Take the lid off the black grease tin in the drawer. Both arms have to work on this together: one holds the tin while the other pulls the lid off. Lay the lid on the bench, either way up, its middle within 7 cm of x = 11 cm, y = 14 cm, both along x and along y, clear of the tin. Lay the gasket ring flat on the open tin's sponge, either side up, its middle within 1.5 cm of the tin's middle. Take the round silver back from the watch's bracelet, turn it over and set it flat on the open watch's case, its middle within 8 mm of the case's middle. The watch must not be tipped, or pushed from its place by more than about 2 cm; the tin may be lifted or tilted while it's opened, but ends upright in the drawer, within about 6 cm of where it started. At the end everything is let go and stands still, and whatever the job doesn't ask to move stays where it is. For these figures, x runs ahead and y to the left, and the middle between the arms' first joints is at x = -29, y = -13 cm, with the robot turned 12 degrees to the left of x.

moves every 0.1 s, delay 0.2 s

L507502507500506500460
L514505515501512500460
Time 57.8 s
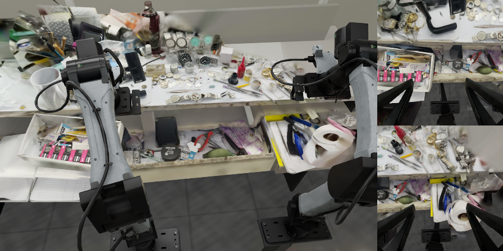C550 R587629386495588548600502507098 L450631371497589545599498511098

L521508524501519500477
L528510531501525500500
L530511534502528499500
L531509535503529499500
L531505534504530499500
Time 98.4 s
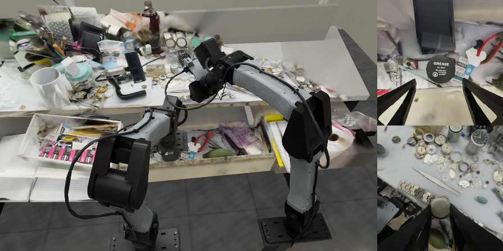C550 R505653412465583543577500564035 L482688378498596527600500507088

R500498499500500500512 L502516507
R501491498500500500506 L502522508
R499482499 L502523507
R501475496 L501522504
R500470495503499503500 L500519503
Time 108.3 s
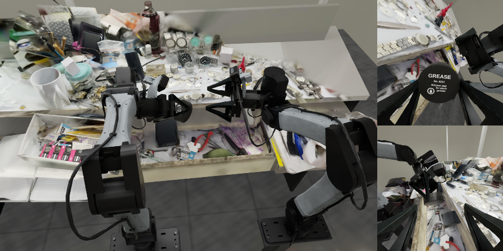C550 R513635390400501506506506600089 L495643385583544533555427459070

R501499495503495507500 L507474504508507488490
R501502495502496506500 L506475504507506489490
R501505497500496505500 L505475504507506489490
R500506497499497505500 L505475504507505490490
R501507497498497504500 L504477503507505491490
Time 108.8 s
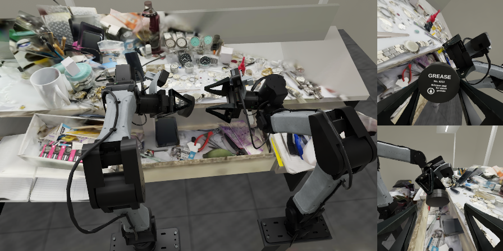C550 R512634389400492497497500600089 L497639386589535530545424454070

R501506498497499502500 L503480503506504492490
R502506498497500501500 L503483502505503494490
R502506499496501500500 L502485501504503495490
R502508500495501500500 L502486501504502495490
R501509501494501499500 L502486500503502495490
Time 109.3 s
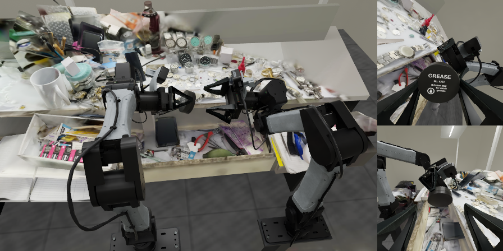C550 R512633388401488494495496600089 L498636387591530529542424451070

R501510501494501499500 L502487500503502495490
R501510502494501499500 L502487499503503495490
R501510502494501499500 L502487499503503495490
R501510502494501499500 L502488499503503495490
R501511502493501499500 L502488499503503496490
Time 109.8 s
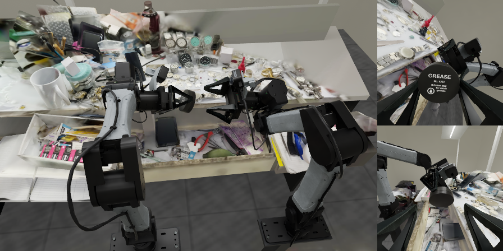C550 R512633388401488494494495600089 L498636388591530530541424450070

R501511503493501499500 L501488499503502496490
R501510503494501499500 L501488499503502496490
R501509503495501499500 L501488499503502496490
R501508502495501499500 L501489499503502496490
R500508502495501499500 L501488499503502496490
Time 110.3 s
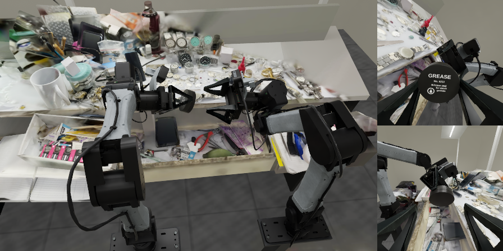C550 R512634388401488494494497600089 L498636388591530530541424450070

R500508502495501499500 L501489500503502496490
R500508502495501499500 L501490500503502497490
R501508502495502499500 L501490500502502497490
R501508502495502499500 L501491500502502497490
R501507502496501500500 L501491500502502497490
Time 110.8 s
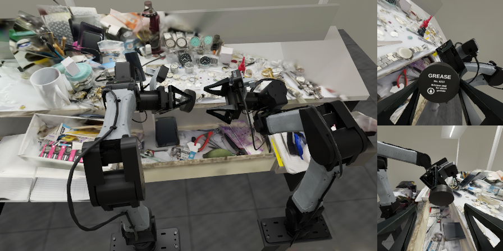C550 R512634387401488494494497600089 L498635387591528529540423450070

R500504502 L501492500502502497490
R500503502 L501492500502502497490
R500503502 L500492500502501497490
R501503503 L500492500502501498490
R501504503 L500492500502501498490
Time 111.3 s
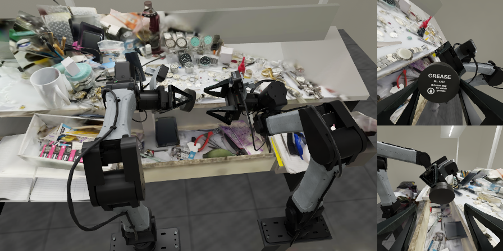C550 R512635387401488494494499600089 L498635387592528529539423449070

R490504503 L501493500502501498490
R482504502 L501492500502501498490
R480504504498502500500 L500492500502501498490
R480501506499503500500 L500493500502501498490
R483499509499504500500 L501493500502501498490
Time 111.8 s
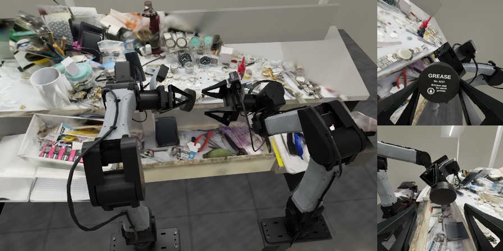C550 R509636386401488492492501600089 L498635387592528529539423449070

R485498509500504500500 L501493500502502498490
R488498508500504500500 L500493500502501498490
R490498508500504500500 L500493500502501498490
R490496508500504500500 L501493500502502498490
R489494507500503501500 L501493500502502498490
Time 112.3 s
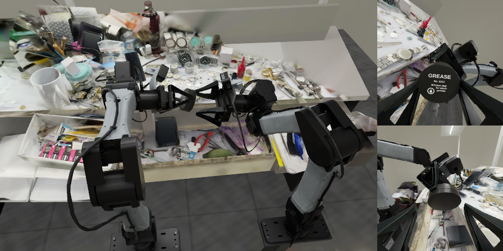C550 R504636386401489493493502600089 L498635388592528529540424449070

R489493506501503501500 L501493500502501498490
R492494505501503501500 L500493499501501498490
R495497506501503500500 L501493499501501498490
R497497506 L501493499501501497490
R497496505 L501493499501501497490
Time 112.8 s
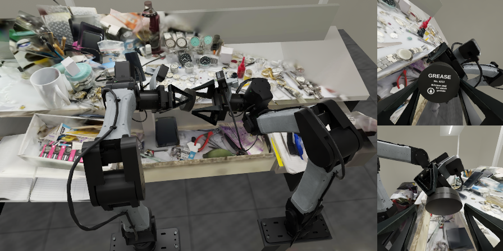C550 R501635387401489494493502600089 L498635388592528529540424449070

R497495505 L501493499502501498490
R498495504501502501500 L501493499502502498490
R498495504502502501500 L501493499502502498490
R498495504502502501500 L501493499502502498490
R498495504 L501493499502502498490
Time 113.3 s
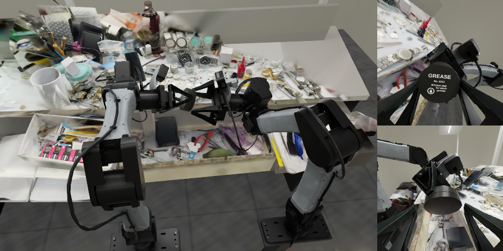C550 R501635387401490494494503600089 L498635388592528529540424449070

R498495504 L501493499502501498490
R498495504502502501500 L500494499
R498495504502502501500 L500495499
R498496503 L500495499
R498498502 L500495499
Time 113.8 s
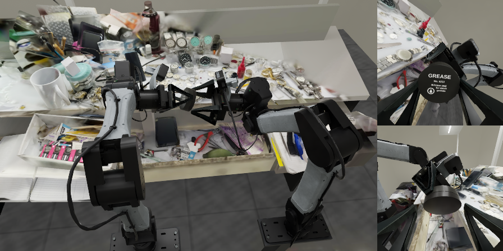C550 R501635387401489494494502600089 L498634388592528529539424449070

L501495499
L501495499
L500496499
L500497499
L500497499
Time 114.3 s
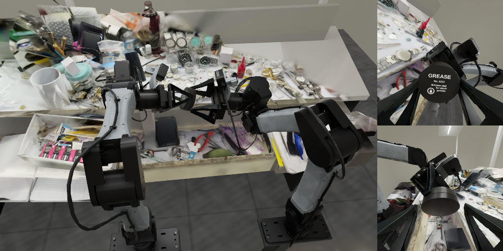C550 R501634388401489496495501600089 L498634388592527529538424448070

L500497499
L500497499
L501497499
L501497499
L501497499
L500497499
L500497499
R500500500500500500460 L501497499
R500500500500500500460 L501497499
R500500500500500500460 L500497499
R500500500500500500460 L500498500
R500500500500500500460 L500498500
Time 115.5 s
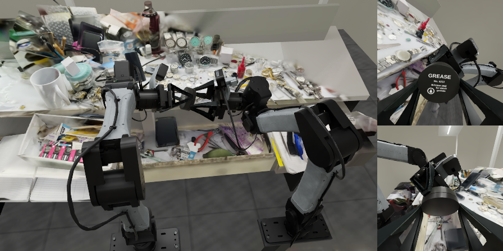C550 R501634388401489496496501600068 L498634388592526529538424448070

R500500500500500500460 L501498499
L500498499
L500498499
L500498499
L500498499
L500498499
L501498499
L501498499
L500498500
L500498499
L500498499
L501498499
L501498499
L500498499
L500498499
L500498499
L501498499
L501498499
L500498499
L500498499
L501498499
L501498499
L500498499
L500498499
L501498499
L501498499
L495496499
L490493499
L481489499
R502501501 L474487500499500500490
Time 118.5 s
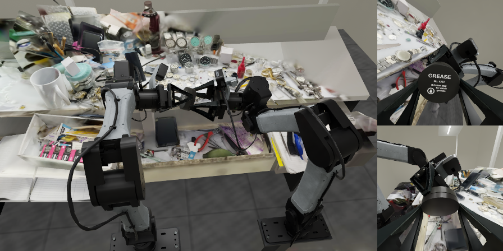C550 R500634388401489495495501600068 L498633387592527529538424448070

R503503499 L475494502497496506490
R502503499 L485507498492493511490
R502503499 L492516498489490516490
R502503499 L491516501489487520490
R502503499 L490515503489485523490
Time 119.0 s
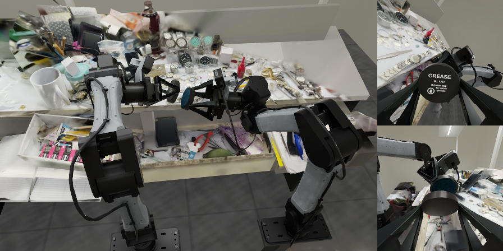C550 R500633388401488496495501600068 L488629390588532535546426451070

R503503499 L488515506490483524490
R502503499 L486515509491482524490
R502503499 L484514511491481525490
R502503499 L482513511492481525490
R502503499 L481512511492481525490
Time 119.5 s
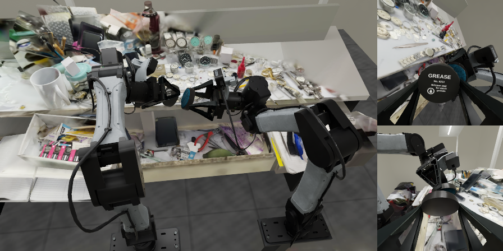C550 R500633388401489495495501600068 L486634390571556542570435469070

R502503499 L480513510492480525490
R502502499 L479514510491480526490
L477517512491480526490
L474522515490479526490
L471530520489478525490
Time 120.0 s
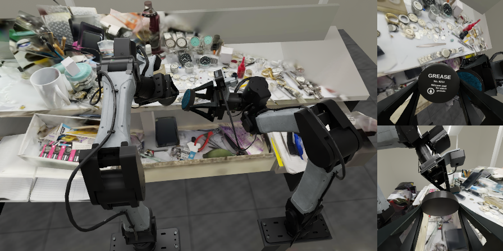C550 R500634388401489495495502600068 L483635394548573548587453484070

R500498500 L470535523488478525490
L475527517491483520490
R500498500 L477522515493485519490
R500498500 L478517513495487517490
L480516515495488516490
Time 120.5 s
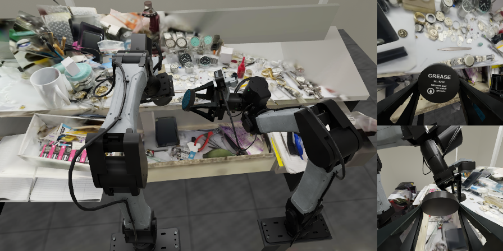C550 R500635388401489495495502600068 L477645401519587545597476507070

R500498500 L482517513495489515490
L484516511495490514490
R500498500 L486513508496491513490
R500498500 L487510507497492511490
L487510507497492511490
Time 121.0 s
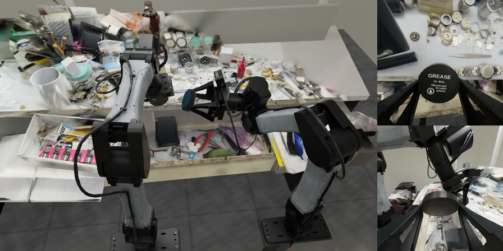C550 R500635388401489495495502600068 L474649405506590543598487515070

L487511507497493511490
L488511507496493511490
L490509505497494509490
L491507503497495508490
L493506500498496507490
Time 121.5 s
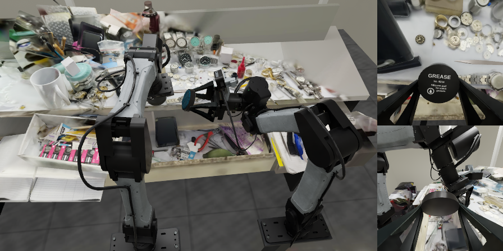C550 R500635388401489495495502600068 L472651408498591542598493521070

L493505500498497506490
L494505500498497506490
L494505500498497506490
L494505500498497506490
L494505500498497506490
L494505500498497506490
L494506500498498505490
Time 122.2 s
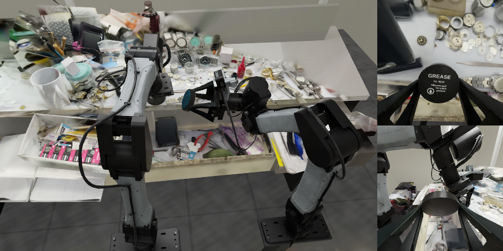C550 R500635388401489495495502600068 L471651408495591541597495522070

L495505500498498504490
L496502500499499502490
L497501500
hold
hold
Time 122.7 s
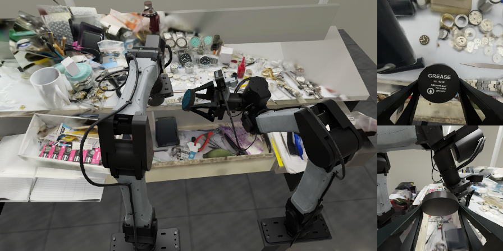C550 R500635388401489495495502600068 L470652408491591540597499524070

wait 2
L499503500499499501508
L499506499
L499506499
L500508499
L500511499
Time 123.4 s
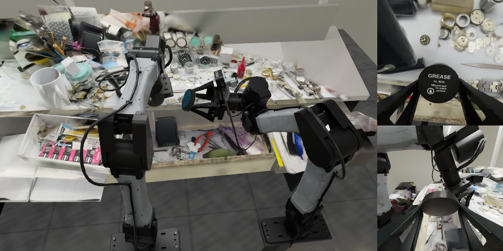C550 R500635388401489495495502600068 L470653408490591540597500524070

L500510499
L501509500
L501508501
L501511501
L501514501
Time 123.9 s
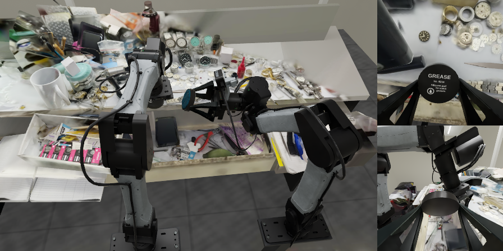C550 R500634388401489495495501600068 L470655408490592538597500525070

L500500500
hold
hold
hold
L500500499500500500514
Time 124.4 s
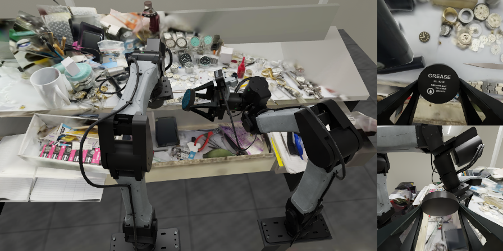C550 R500634388401489495495501600068 L470655408490591540597500525070

L500500500500500500510
L500501500500500500505
hold
hold
hold
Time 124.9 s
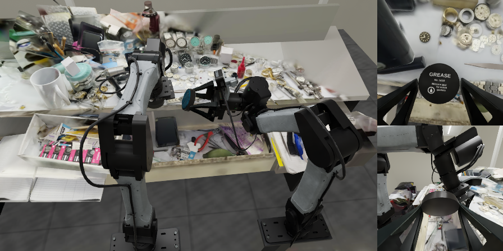C550 R500634388401489495495501600067 L469655408490591539597500525081

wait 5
L502488494
L504476488500501499500
L506469481503505493507
L509466476505509488507
L511467471506513483505
L511468470507516480500
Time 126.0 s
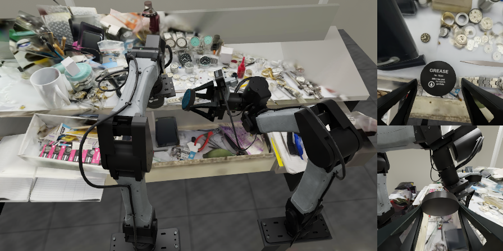C550 R500634388401489495495501600067 L471650405495591541597495522087

L513473472507518479500
L518478474507520478500
L522482478508521478500
L525483481509522478500
L526483485510522477500
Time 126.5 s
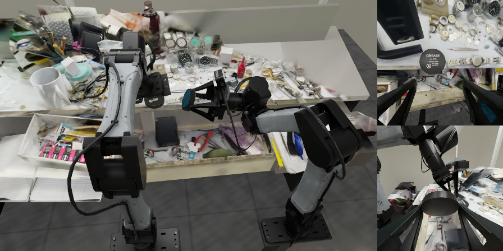C550 R500634388401489495495501600067 L472641397519586547596474509088

L527481489512521477500
L527480490514521477500
L527479490515521477500
L526477491516521477500
L525475491516520476500
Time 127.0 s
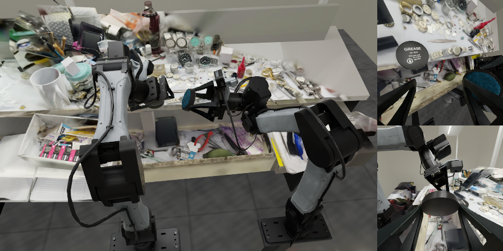C550 R500634388401489495495501600067 L479640392553573544584447488088

L525476490516520476500
L524477490515520476500
L519480491513515482500
L516482493511514483500
L514486493510512484500
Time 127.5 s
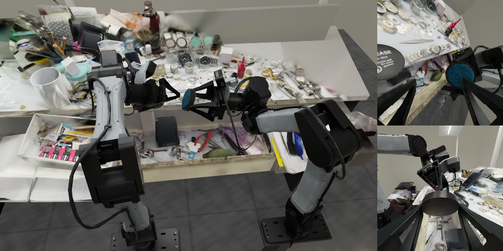C550 R500634388401489495495501600067 L485636390574554540566432468088

L513488493509512483500
L511490493507510486500
L510489494507510486500
L510488492507510485500
L510488492507510485500
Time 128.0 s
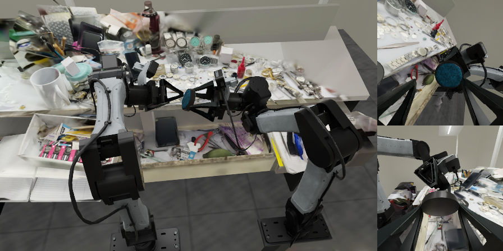C550 R500634388401489495495501600067 L489634389585539534551426456088

L508489492505507488500
L505490493504505491500
L504490494503503493500
L503492495503502494500
L502492496502502495500
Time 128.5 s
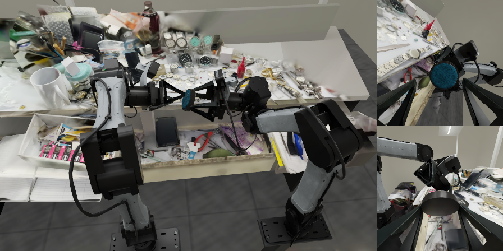C550 R500634388401489495495501600067 L491633388591530529541424449088

L502493496502502495500
L502492496502502495500
L502492496502502495500
L502492496502502495500
L502492497502501495500
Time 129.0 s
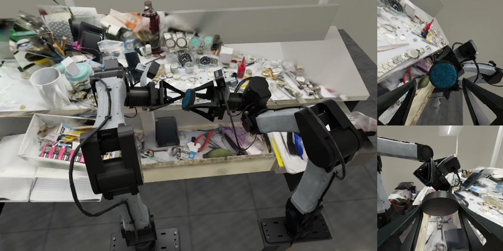C550 R500634388401489495495501600067 L492633388591530529541424449088

L502491497502501495500
L502491497502501495500
L502492496502501495500
L502492496502501495500
L502492496502501495500
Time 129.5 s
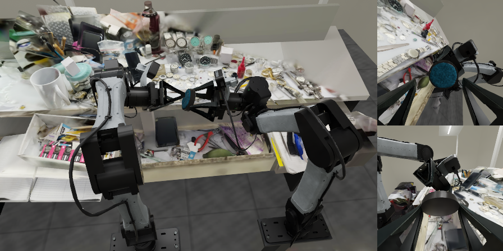C550 R500634388401489495495501600067 L492633388591530529541424449088

L502492496502501495500
L502491496502501495500
L502492496502501495500
L501492497502501496500
L501492497502501496500
L501492497502501497500
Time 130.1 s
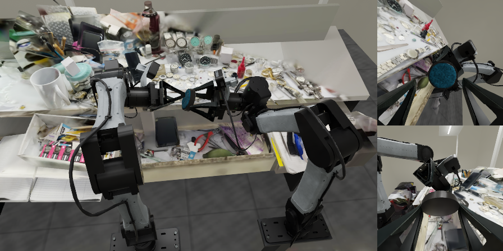C550 R500634388401489495495501600067 L492633388592528528539424449088

L501493497502501497500
L501493497502501497500
L501493497502501497500
L501493497502501497500
L507496497502501497500
L512500497501501497500
L515503496
L515500497
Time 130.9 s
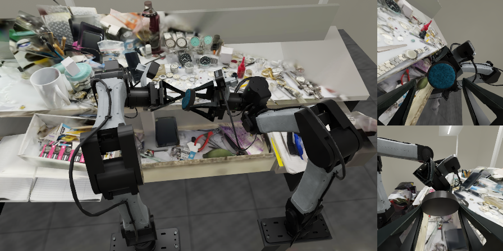C550 R500634388401489495495501600067 L492633388592527528538423449088

L513497499504500500500
L511496501504499500500
L510497502503499500500
L509498502503499501500
L509499503503499501500
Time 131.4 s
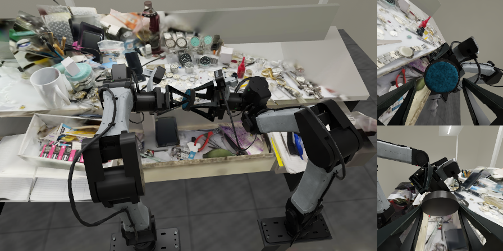C550 R500634388401489495495501600067 L497635386593525527536422449088

L507499502503499502500
L504498502503499502500
L502497502503499502500
L501497501503499502500
L501498501503499502500
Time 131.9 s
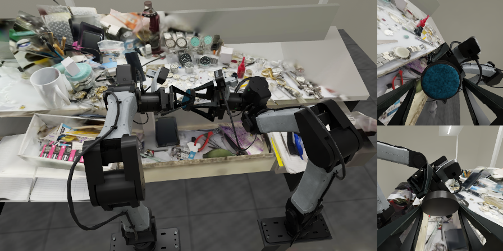C550 R500634388401489495495501600067 L499636387593524527535421449088

L501498500502499502500
L501498500502499502500
L501498500502499502500
L501498500502499503500
L501498500502499503500
L501498500502499503500
L501498500502499502500
L501498500502499502500
L501498500502499502500
L501498500503499502500
L501498500503499502500
L501499499502499502500
